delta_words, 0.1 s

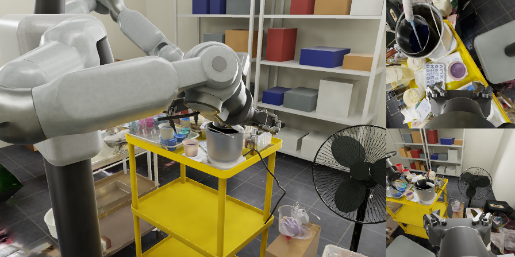R 147 263 707, 39 57 72, 89 -3 -45, 89. L -27 434 1188, 23 97 0, -92 21 -34, 89. Camera 536, 0 34 94, 100 0 0

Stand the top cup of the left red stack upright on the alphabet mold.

L left 1 near 2 tipaway 0 open 1
